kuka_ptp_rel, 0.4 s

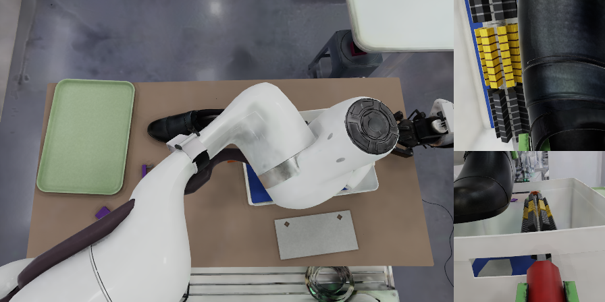R joints -53 44 26 -102 50 80 -140, 518 -424 100, -9 100 0, 100 9 0, 29. L joints -47 30 -10 -72 13 105 27, 446 -163 209, 13 3 -99, -99 -9 -13, 4. Camera 305 3 847, 23 -1 -97, -2 -100 0

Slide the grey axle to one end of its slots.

R: PTP_REL {A1 0.22, A2 0.29, A3 -0.04, A4 0.21, A5 0.30, A6 0.58, A7 0.24}
R: GRIP(0.1)
L: PTP_REL {A1 -0.06, A2 -0.29, A3 -0.04, A4 -0.45, A5 0.00, A6 0.10, A7 -0.15}
L: GRIP(0.0)
